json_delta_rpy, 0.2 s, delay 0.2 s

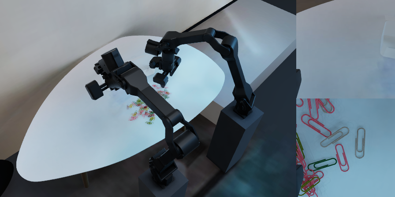R 348 -97 39, -3 0 -100, 35 -94 -1, 86. L 353 241 267, 75 -2 -66, -2 -100 1, 86. Camera -321 611 1077, 48 -42 -77, -66 -75 0

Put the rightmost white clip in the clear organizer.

{"right": {"position": {"x": 3.2, "y": 0.8, "z": -4.0}, "grip": 0.48}}
